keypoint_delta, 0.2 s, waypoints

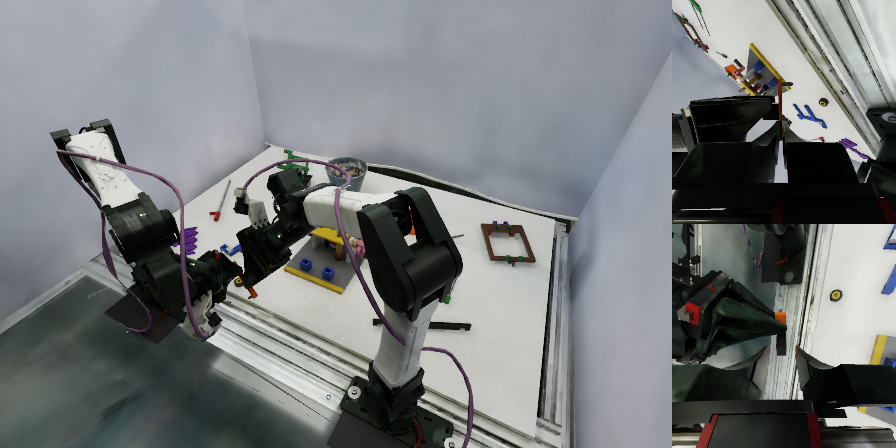R -180 550 498, -78 63 -5, 30 44 84, 43. L -216 542 502, 57 74 35, -78 62 -5, 5. Camera 692, -1 63 77, 100 1 0

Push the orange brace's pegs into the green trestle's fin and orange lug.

R499499501498496498501500506 L500500500504497500496503500
